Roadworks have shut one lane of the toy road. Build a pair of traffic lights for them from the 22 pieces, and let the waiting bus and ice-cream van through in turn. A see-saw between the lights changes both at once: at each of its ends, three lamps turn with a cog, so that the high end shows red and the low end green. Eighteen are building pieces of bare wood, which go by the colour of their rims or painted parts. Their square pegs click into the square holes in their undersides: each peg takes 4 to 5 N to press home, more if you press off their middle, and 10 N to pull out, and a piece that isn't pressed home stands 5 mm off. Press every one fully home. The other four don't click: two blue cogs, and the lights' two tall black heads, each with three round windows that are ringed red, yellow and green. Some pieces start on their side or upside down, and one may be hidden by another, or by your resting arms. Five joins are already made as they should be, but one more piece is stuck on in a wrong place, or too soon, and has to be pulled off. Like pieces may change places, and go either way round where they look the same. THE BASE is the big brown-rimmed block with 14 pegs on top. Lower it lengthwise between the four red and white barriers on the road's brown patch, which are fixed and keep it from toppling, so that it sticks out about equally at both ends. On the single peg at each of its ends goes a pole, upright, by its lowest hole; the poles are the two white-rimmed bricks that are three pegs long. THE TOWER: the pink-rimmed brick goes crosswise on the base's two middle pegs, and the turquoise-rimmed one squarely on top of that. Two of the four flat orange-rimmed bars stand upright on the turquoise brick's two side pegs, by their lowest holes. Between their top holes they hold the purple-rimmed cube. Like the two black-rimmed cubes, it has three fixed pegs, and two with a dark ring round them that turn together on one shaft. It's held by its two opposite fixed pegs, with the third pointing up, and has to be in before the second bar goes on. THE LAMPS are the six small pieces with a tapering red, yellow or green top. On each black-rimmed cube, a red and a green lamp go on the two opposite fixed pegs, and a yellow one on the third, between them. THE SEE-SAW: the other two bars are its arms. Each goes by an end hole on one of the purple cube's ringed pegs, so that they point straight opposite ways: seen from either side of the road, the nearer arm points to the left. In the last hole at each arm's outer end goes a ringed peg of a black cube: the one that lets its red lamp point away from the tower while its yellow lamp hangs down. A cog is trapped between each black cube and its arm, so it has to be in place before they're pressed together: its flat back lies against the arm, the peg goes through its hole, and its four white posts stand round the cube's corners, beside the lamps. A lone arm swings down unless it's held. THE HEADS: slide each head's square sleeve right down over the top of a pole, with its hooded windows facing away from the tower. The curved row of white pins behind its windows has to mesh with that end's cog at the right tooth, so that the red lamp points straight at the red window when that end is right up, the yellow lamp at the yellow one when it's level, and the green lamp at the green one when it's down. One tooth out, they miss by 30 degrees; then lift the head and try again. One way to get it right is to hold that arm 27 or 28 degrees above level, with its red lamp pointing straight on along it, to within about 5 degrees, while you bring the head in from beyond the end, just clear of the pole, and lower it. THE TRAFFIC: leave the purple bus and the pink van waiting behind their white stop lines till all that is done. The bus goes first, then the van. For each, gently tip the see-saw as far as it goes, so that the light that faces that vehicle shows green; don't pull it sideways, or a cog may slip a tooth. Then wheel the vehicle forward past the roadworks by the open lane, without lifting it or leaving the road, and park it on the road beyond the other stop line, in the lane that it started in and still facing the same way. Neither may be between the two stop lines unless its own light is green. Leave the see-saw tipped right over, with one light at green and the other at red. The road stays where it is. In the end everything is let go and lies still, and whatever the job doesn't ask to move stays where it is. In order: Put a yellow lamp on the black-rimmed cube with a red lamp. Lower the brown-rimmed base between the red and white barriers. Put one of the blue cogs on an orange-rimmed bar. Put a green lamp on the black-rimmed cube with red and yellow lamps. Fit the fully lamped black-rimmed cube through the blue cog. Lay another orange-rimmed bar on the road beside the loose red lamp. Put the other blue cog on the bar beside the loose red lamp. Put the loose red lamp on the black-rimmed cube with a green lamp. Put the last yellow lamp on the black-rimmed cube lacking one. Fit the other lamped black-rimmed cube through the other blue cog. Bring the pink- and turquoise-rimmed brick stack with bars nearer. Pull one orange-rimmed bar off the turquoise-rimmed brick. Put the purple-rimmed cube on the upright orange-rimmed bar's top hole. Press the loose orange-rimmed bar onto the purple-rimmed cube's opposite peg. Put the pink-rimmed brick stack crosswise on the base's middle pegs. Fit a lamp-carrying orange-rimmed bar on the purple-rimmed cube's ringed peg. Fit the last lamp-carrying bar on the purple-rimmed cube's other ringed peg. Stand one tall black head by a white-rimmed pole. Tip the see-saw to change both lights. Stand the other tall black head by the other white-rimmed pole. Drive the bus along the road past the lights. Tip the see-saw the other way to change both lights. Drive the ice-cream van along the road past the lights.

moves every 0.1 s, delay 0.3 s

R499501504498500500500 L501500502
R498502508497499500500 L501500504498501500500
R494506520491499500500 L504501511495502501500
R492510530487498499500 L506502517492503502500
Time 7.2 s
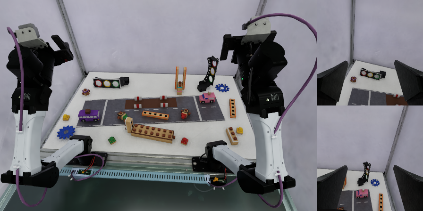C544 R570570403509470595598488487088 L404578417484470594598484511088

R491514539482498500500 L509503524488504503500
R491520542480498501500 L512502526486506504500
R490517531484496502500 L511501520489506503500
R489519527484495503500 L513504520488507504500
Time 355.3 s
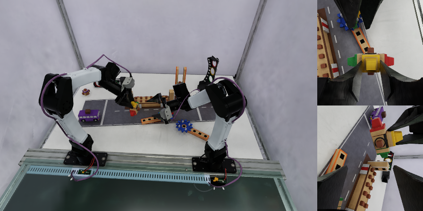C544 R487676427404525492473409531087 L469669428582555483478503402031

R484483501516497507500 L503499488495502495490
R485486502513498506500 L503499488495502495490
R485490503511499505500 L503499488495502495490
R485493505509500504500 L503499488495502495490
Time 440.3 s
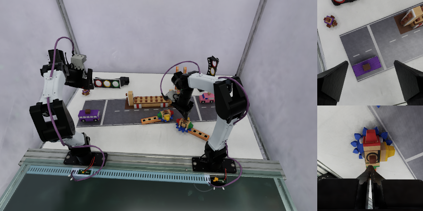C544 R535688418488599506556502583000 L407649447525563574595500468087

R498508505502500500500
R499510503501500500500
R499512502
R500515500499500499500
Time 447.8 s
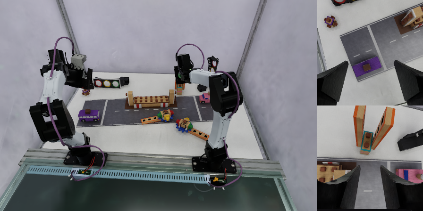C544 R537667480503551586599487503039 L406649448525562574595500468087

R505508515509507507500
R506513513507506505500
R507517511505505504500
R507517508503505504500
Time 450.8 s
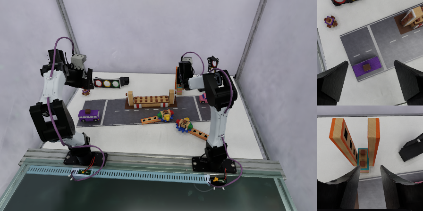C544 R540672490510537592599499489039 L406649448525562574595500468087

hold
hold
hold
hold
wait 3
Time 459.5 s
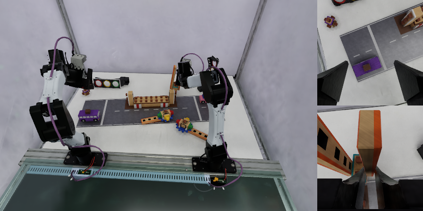C544 R534679494499545589599514494016 L406649448525562574595500468087

R456440501516494527490 L505502488501503498500
R455440499516494529490 L515506481503508496500
R450440496516493532490 L524510474505513493500
R444441491515492534490 L532512478508517491500
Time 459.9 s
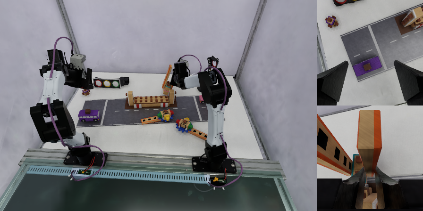C544 R523678492489544589595531497016 L406648447524562575595501469087

R443445487513491534490 L536511486511521490500
R445448484511490534490 L539510496513523489500
R448448483510490535490 L539508503515524489500
R450449481509490535490 L539504507517524490500
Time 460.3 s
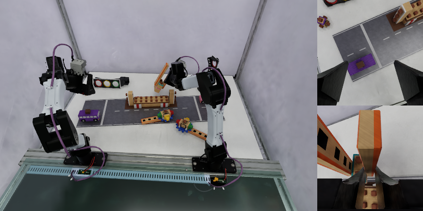C544 R511675490476539589586551501016 L411651440533557575592498461087

R450451479507490535490 L541501507518525490500
R451453477506489534490 L542500507518526491500
R451455475505488534490 L543499505518526490500
R454459472504488533490 L541499505516525491500
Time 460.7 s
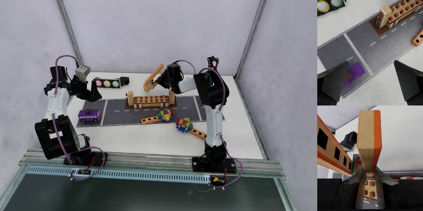C544 R498672485462533586571570505016 L420656439552545573583493445087

R456463470502487533490 L540500504514523491500
R458468468501487532490 L536499505511521492500
R459471466499486531490 L532500506509518493500
R462473464498486531490 L528498508507514494500
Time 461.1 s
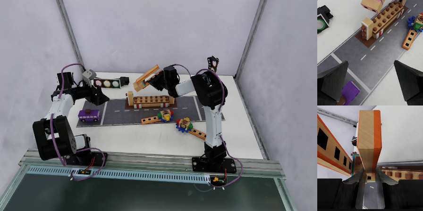C544 R486668479448525581551586506016 L431659440570531565569496428087

R466473465499486529490 L524498508505511495500
R474471471501489525490 L519498506503508496500
R480472475502491522490 L516499505501505497500
R484473477504492520490 L514501503500504498500
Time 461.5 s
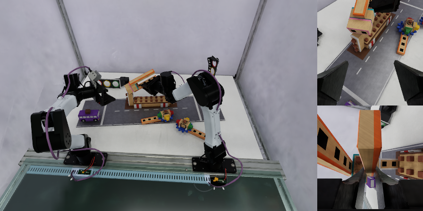C544 R477669471436520574533594502016 L438660442579523557558499419087

R486475478504493519490 L513503502499503498500
R487477479505493517490 L510505503498501498500
R488477481505494515490 L508506504
R490473485507495513490 L506507503497500499500
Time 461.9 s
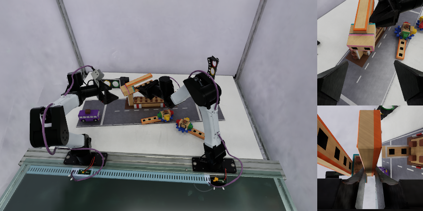C544 R471670465429516568519598497016 L443658444583519553554501416087

R492473486507495512490 L506507502497500500500
R493475486507496512490 L506507502497500500500
R494479485506496511490 L507507502
R493482485506495511490 L507507503
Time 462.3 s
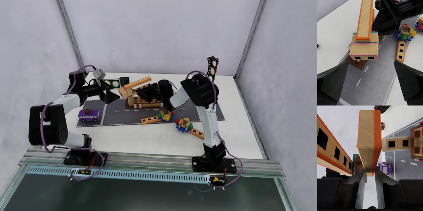C544 R468672461425513565511599494016 L445658445584518552553501415087

R493480486507496510490 L505506502
R494476489508496510490 L504506501
R495474490508497509490 L503505501
R495472491508497509490 L503505500
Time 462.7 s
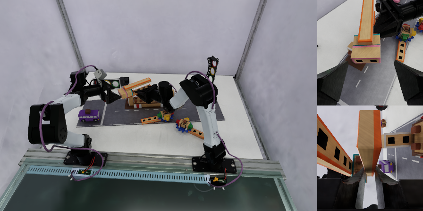C544 R468673459424511563508599492016 L446659446584518552552501415087

R496473491508498508490 L503505500
R496474491508498508490 L503506500
R496474491508498508490 L503506500
R496474491508498508490 L503506500
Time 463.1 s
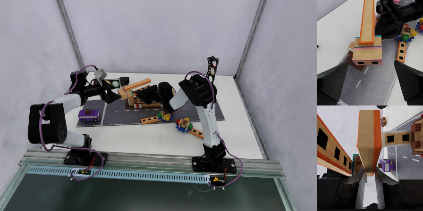C544 R467673459423511563507599492016 L446659446584518552553501415087

R496474491508498508490 L503506500
R496474491508498508490 L503506500
R496474493508498508490 L503505500
R498474496508499507490 L502504499
R500477499507499506490 L501502499
R501480500506500505490 L501502499
R501482500506500504490
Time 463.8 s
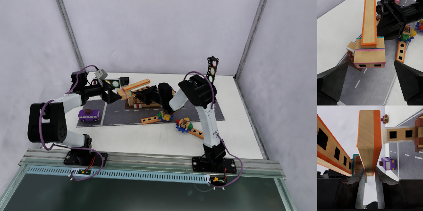C544 R466673457422509562505600493016 L447659446584518552552500415087

R501482500506500504490
R501483500505500504490
R501483500505500504490
R501483500505500504490
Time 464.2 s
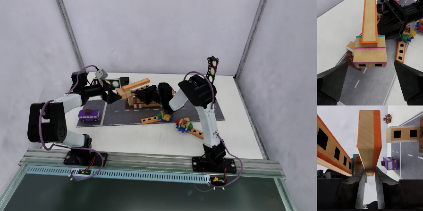C544 R466671457421506562504600494016 L447660446584519552553499415087

R501483500505500504490
R501483500505500504490
R501484500505500503490
R501487500504500503490
R501490500503500502490
R501492500
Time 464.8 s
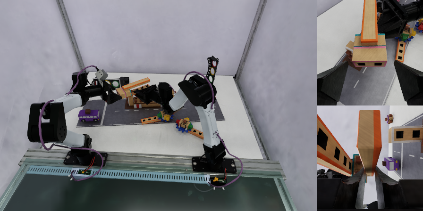C544 R466670457421504562502600496016 L447660446584519551553499415087

R501494500
R501494500
R501495500
R501495500
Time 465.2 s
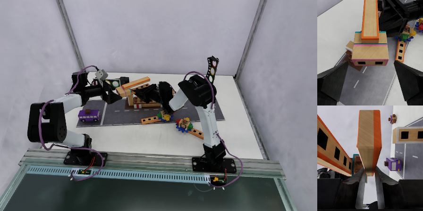C544 R466668456421502561501600498016 L447660446584519551553499415087

R501495500
R500498500 L502500502
R500500500 L505502504
L507503505
L508504507
L507505507499500499500
R500502500 L507504508
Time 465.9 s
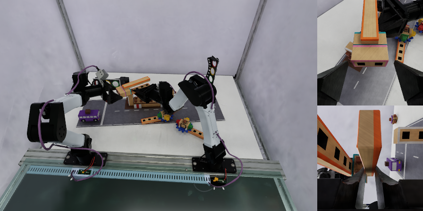C544 R466668456421501561500600499016 L448660446584519551552499415087

R500503500 L507504508
R500503500 L508503508
R500503500 L508502508
R500503500 L507503509
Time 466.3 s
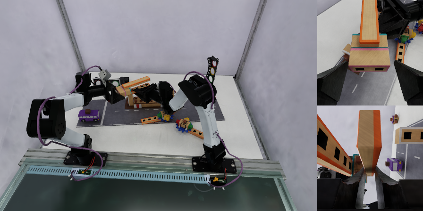C544 R466667456421500561500600500016 L451661447585519550551498414087

R500503501 L507503509
R500502501 L507502509
R500502501 L504501507
R500503501 L504500508
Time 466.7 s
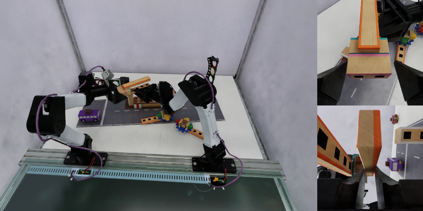C544 R466667456421500561500600500016 L454663449585519549551498414087

R500503501 L504500508501499500500
R500503501 L504500507
R500503501 L505500507
R499502501 L505498508501500499500
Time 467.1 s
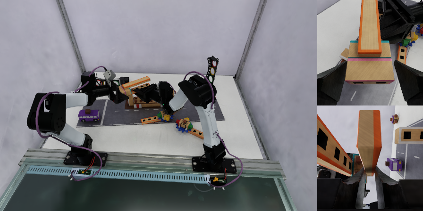C544 R466667456421500561500600500016 L456664450585519550551498414087

R499502501 L505498508
R499502501 L503497508
R500503501 L501494506
R500502501 L500493506
